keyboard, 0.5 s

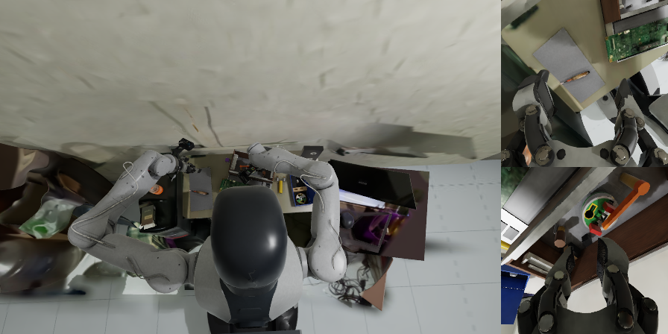R 12 1224 395, -5 100 6, -64 -8 76, 28. L -299 1074 349, 35 91 22, 85 -21 -48, 77. Camera 1280, -1 95 31, 100 2 0

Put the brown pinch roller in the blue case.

R> d25 f4 s7 k1 q20 l2 z8
